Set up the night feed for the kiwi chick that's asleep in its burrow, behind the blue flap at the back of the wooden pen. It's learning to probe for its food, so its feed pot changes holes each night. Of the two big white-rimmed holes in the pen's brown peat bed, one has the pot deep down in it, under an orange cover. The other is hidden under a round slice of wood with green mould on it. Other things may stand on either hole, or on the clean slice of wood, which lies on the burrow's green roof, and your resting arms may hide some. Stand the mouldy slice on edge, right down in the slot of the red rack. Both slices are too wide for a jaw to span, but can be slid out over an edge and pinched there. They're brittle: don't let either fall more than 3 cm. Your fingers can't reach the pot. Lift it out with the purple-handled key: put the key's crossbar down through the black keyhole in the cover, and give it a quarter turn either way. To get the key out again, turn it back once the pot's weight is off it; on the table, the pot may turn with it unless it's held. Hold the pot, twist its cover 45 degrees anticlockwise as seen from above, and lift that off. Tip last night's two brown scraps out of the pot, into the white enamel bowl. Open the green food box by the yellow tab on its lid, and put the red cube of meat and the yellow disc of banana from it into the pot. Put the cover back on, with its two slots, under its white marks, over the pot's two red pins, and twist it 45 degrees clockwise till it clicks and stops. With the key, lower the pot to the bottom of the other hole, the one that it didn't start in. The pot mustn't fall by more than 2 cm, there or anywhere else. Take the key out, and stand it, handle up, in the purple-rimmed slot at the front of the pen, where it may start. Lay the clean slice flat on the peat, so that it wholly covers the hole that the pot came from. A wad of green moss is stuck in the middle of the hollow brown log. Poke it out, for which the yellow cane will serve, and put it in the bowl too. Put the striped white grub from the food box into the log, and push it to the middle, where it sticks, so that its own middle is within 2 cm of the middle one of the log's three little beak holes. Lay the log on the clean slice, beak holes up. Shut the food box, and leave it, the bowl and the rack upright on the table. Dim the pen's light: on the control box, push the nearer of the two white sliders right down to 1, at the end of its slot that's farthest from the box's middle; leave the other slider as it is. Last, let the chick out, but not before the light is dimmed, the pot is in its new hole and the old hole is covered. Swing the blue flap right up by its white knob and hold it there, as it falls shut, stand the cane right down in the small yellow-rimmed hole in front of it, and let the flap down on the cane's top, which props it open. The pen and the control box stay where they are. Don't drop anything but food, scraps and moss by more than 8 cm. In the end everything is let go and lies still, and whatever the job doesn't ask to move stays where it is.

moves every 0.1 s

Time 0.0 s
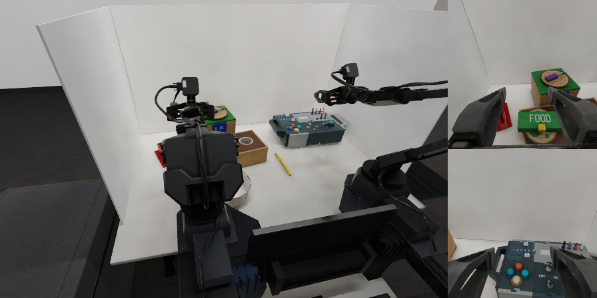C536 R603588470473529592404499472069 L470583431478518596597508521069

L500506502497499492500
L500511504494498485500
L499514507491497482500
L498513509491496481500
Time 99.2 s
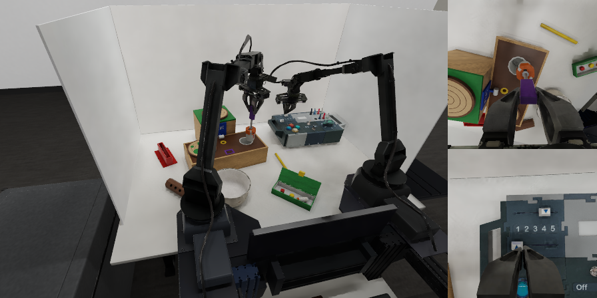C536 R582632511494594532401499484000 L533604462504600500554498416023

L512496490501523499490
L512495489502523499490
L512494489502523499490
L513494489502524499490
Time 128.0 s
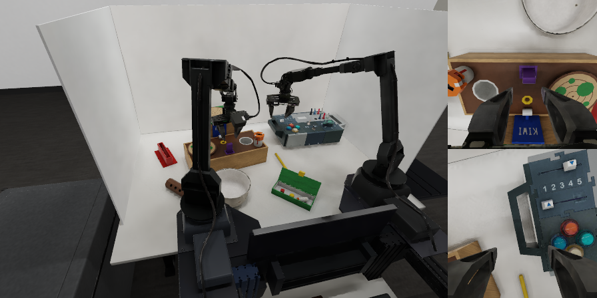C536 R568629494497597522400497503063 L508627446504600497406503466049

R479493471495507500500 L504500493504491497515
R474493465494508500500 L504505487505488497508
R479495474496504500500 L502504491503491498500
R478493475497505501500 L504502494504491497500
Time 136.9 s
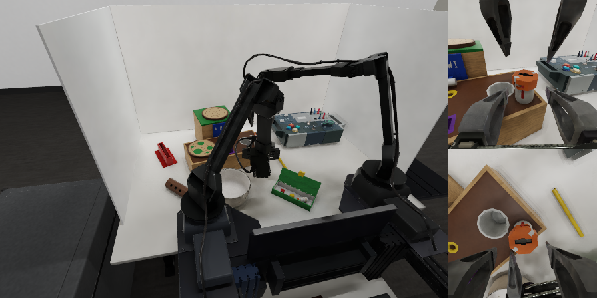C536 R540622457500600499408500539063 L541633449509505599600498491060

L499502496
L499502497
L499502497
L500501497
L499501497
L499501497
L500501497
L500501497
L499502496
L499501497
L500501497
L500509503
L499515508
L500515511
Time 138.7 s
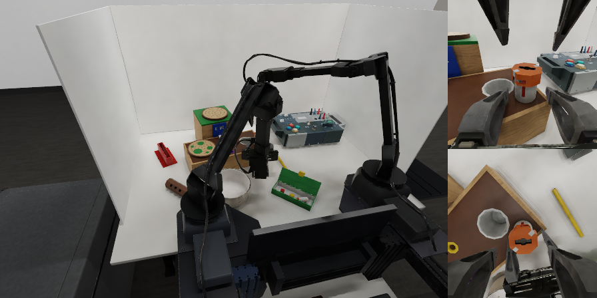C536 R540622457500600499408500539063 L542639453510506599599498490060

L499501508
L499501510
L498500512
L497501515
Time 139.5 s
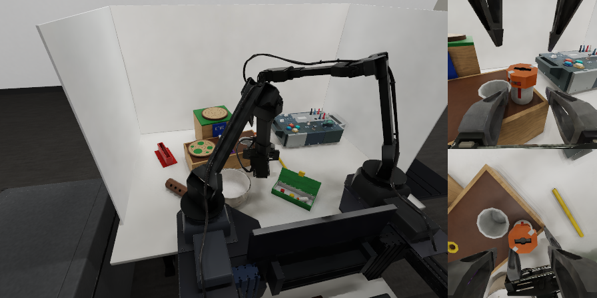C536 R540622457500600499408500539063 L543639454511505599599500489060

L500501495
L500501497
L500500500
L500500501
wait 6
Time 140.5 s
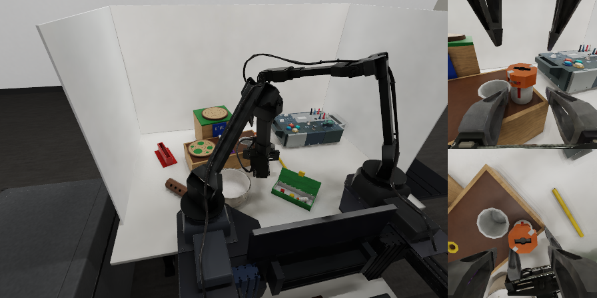C536 R540622457500600499408500539063 L543639454512505599599500488060

L500496500496495499500
L499494501492490498500
L500492503492490498500
L503492504494492498500
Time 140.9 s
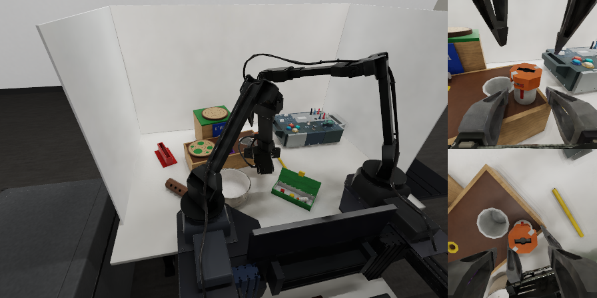C536 R540622457500600499408500539063 L542639455502514599600499498060

L502494506497496498494
L501495508500498498494
L501495506
L499496507
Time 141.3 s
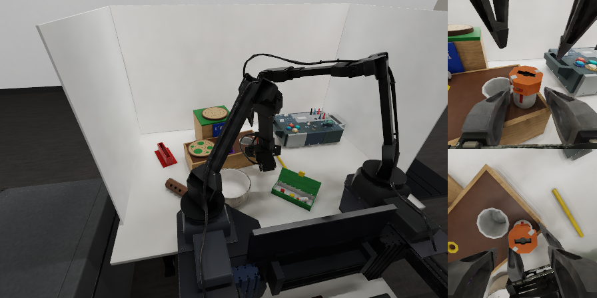C536 R540622457500600499408500539063 L542638456500516599600498501055

L499498508
L499498507
L500498505
L500499502
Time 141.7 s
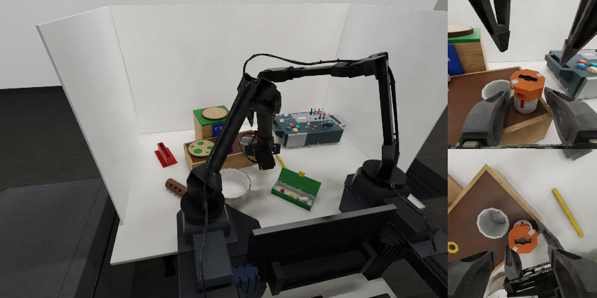C536 R540622457500600499408500539063 L542638458500516599600497501055

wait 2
L499501500
L497503498499500501500
L496503498
L497502498
L497502498
L497501498
L497501498
L497501499
L498501499
L498501498
L498500499
L498500499
L498501498
L498501499
L498501498
L498500499
L498500499
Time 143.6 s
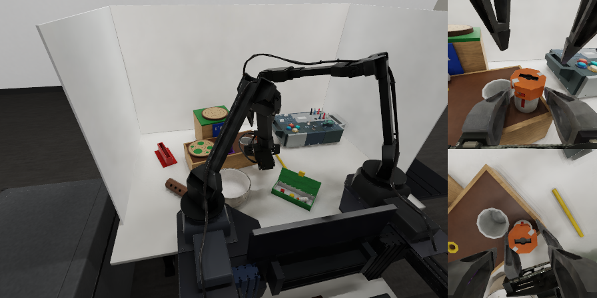C536 R540622457500600499408500539063 L542638458500516599600497500055

L498500499500499500460
L498500499500499500460
L498500498500500500460
L499501498500500500464
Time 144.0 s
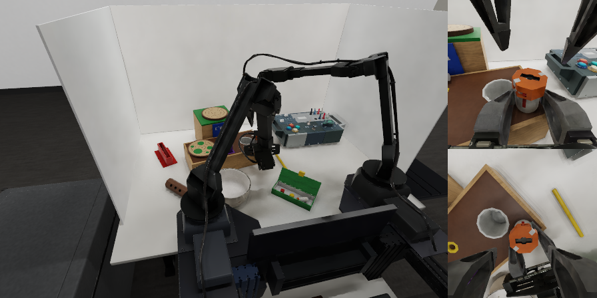C536 R540622457500600499408500539063 L541638458500516599600497501037

L499501499500500501464
L499500499500500500464
L498501498
L499500499
L498500499
L498501498
L498500499
L498500499
L498501498
L498500499
L498500499
L498500499
L498500499
L498500499
L498501498
L498500499
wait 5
R500508502500499500500
R501516505
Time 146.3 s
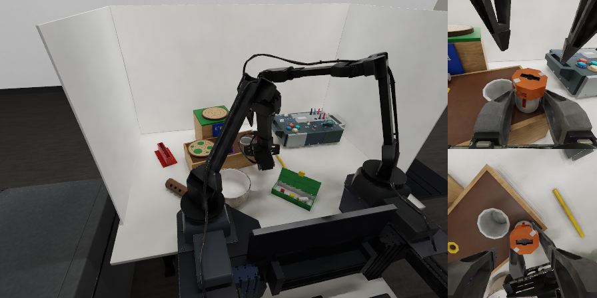C536 R540623457500600500408500539063 L541638458500516599600498500037

R501515504
R503514504500499500500
R503515503
R503513503
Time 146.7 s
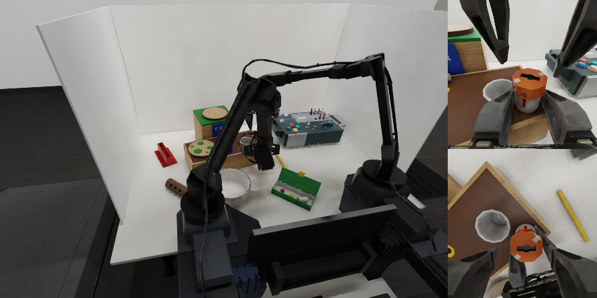C536 R539628458499600500407499537063 L541638458500516599600498500037

R504512503
R503511503
R503511503
R504510503
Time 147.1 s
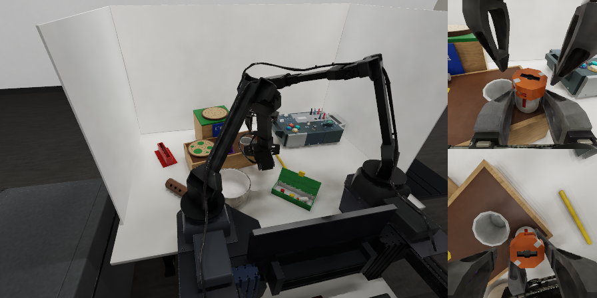C536 R539631458499600500407499537063 L541638458500516599600498500037

R504511502
R504511502
R504510502
R504506503
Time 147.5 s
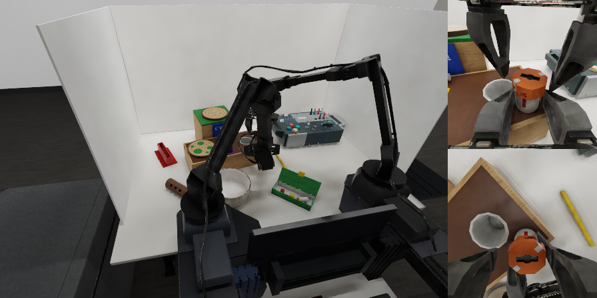C536 R539633458499600500407499537063 L541638458500516599600498500037

R503504502
R503503502
R503503502
R504503503
R504502502
R504502502
R504502502
R503501503
R503501503
R503501502
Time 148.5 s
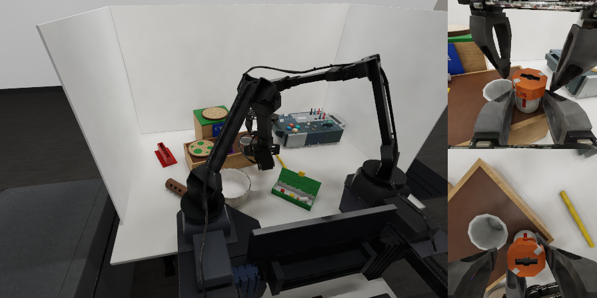C536 R540634458499600500407500537063 L541638458500516599600498500037

R502501501
R502501501
R502501501
R502501501
R502501501
R502501502
R502501501
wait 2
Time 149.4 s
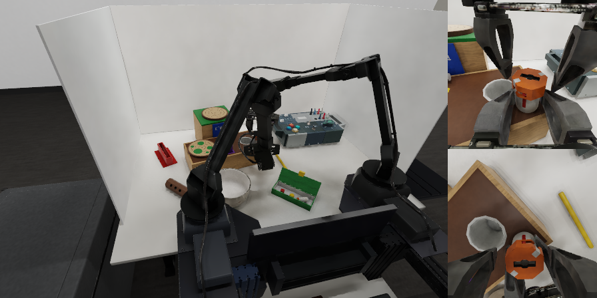C536 R540634458500600500407500538063 L541638458500516599600498500037

hold
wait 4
R500500500500500500460
R500500500500500500460
R500500500500500500460
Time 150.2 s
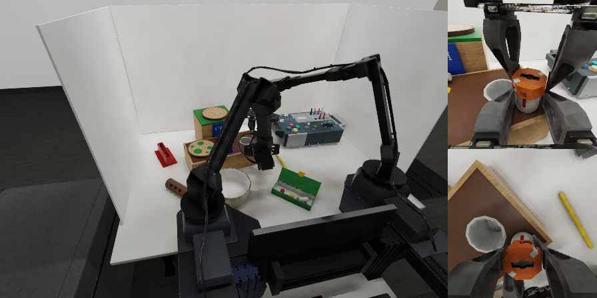C536 R540634458500600499407500537044 L541638458500516599600497501037

R499500500500500500460 L502500500
R499500500500500500460 L502500500
R499500500500500500460
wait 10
R500499501500484500490
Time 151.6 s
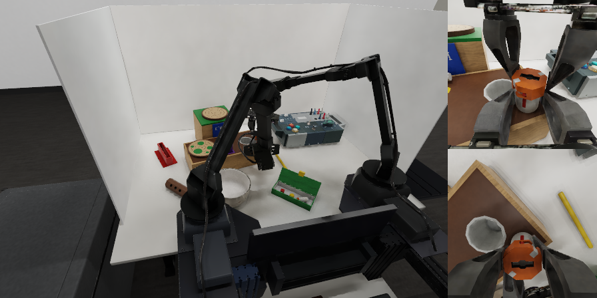C536 R540634458500600499406500535044 L541638458500516599600497501037

R500499501500468500490
R500499500500460500490
R500499500501459500490
R500500500501458500490
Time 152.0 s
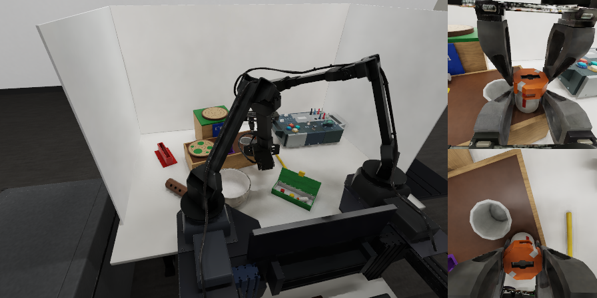C536 R540634458500600500401499486044 L541638458500516599600498500037

R501500500500458499490
R502500500500474499490
R503500500500489499490
R503500501
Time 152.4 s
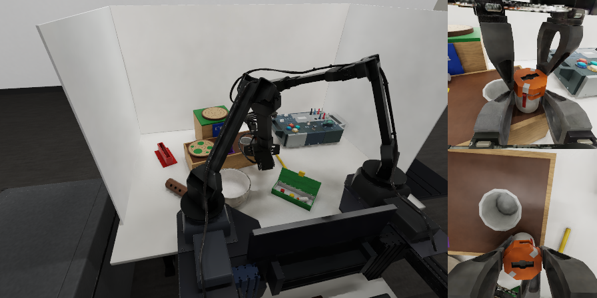C536 R539634458499600500409499458044 L541638458500516599600498500037

R502500501
R503499501
R503500501
R503499501
R503500500
R503500501
R503500501
R503499501
R503500501
R502499501
R503499501
R498484505502500502490
R492469510504500504490
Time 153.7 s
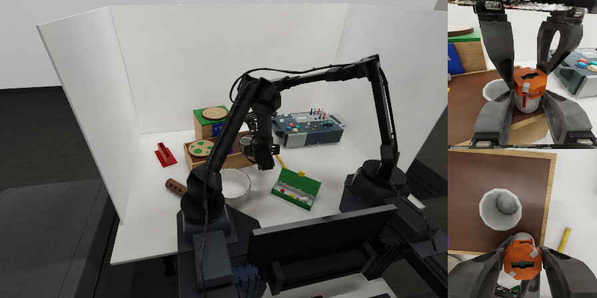C536 R539633458500600499409500458044 L541638458500516599600498501037

R494467508504500504490
R497469506503500503490
R500472505503500502490 L503500499
R501475502 L503500499
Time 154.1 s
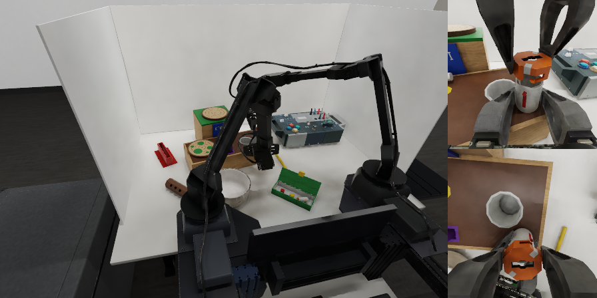C536 R539627459499600500409500458044 L540638458499516599600497501037

R501480502 L502499500
R500484502 L503499500
R499487503 L503500499
R499488503 L503500499
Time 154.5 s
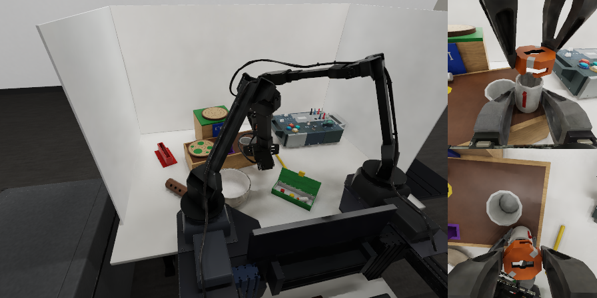C536 R539625459499600501409500458044 L540638458499516599600497501037

R500491502501500501490 L503499500
R501496500 L503499499
R503501499499500499490 L503500499
R504504498 L502500499
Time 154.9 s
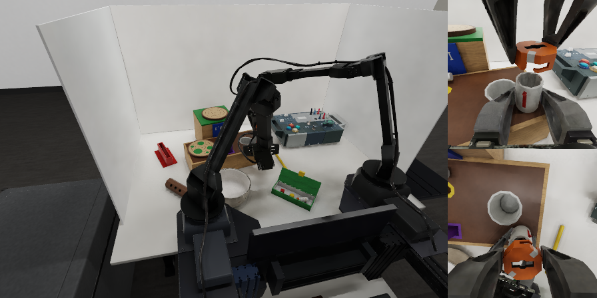C536 R539624459499600501409500458044 L540638458499516599600497501037

R505505498 L503500499
R504505498 L503500499
R504504498 L502500499
R503502499 L503500499
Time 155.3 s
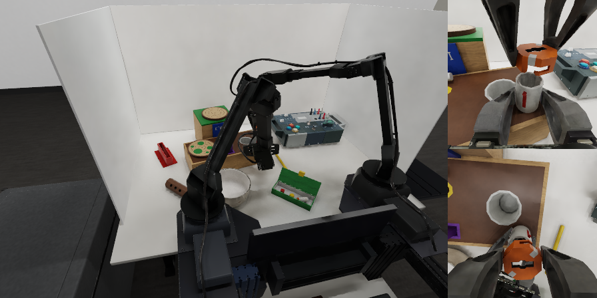C536 R539625459499600501409500458044 L540638458499516599600497501037

R503502498 L502500499
R503502498 L502500499
R504502498 L503499500
R503502498 L503500500
R503502499 L502500499
R503502498 L502500499
R503502498 L502499500
R503502498 L502500499
R503502498 L503500499
R503502498 L503500499
R502501499 L502499500
L502500499
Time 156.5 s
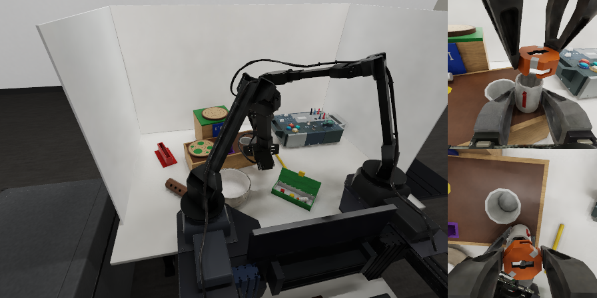C536 R540626458500600501409500458044 L540638458499516599600497501037

L502500499
L502499500
R500494501 L503500500
R499487502 L502500499
R512490504499500499490 L502500499
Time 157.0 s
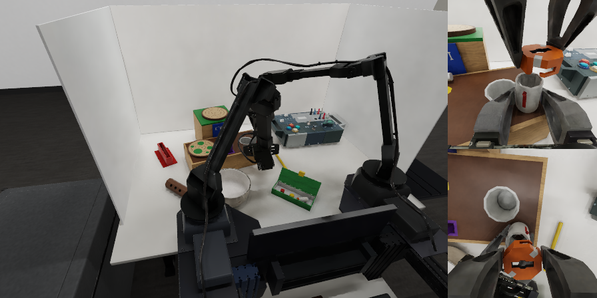C536 R541624458501600500410501457044 L540638458499516599600497501037

R526494506 L502499500
R538501507499501499490 L502500499
R528502504 L502499500
R527501505 L501499492500501501490
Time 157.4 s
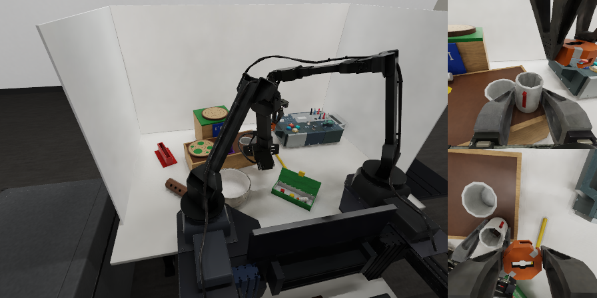C536 R551623460501600499409501458044 L540638458499516599600498501037

R530498506500499501490 L499497486499501502490
R530498507 L499496484
R535499510 L501496485
R537500509 L502494487
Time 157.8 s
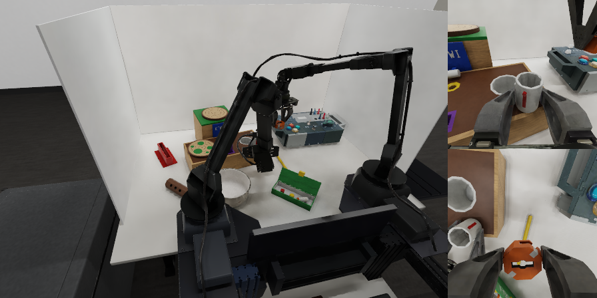C536 R563622463500600500410500457044 L539638453499518598600499501037

R533500507 L503494489
R534502507 L497492483501496499490
R536502507 L491491477502490499490
R534502507 L490490477502489499490
